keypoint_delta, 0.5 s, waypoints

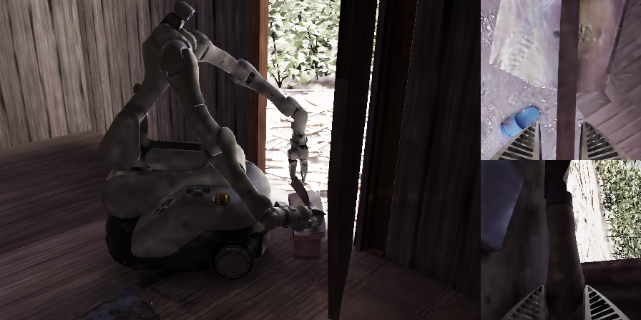R 330 863 1664, 72 33 61, 37 -93 7, 37. L 284 851 2052, 3 100 5, -99 4 -17, 41. Base. Camera 914, 0 34 94, 100 0 0

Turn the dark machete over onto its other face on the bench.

R500500500503491501496509499 L500528501504499502496500501 B500500500
